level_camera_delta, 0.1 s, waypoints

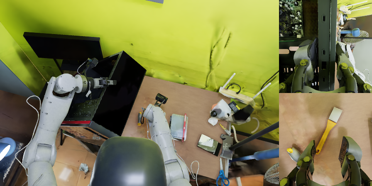R 118 1318 464, 12 94 33, 88 6 -48, 47. L -123 978 510, 78 54 32, 62 -76 -20, 28. Camera 1368, 1 91 42, 100 -1 0

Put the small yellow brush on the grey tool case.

R496501501500499500501 L500488503502500498472
